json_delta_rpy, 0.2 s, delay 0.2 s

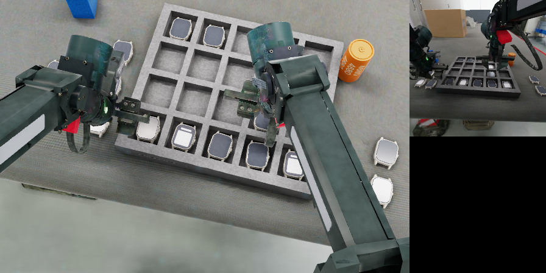R 521 -42 62, 28 -1 -96, 2 100 0, 41. L 456 236 49, 31 -2 -95, 2 100 -1, 50. Camera 178 1 803, 34 8 -94, 22 -97 0

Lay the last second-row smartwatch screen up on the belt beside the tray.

{"right": {"position": {"x": -0.1, "y": 0.6, "z": -2.8}, "grip": 0.46}, "left": {"position": {"x": 0.0, "y": 0.4, "z": 0.0}}}
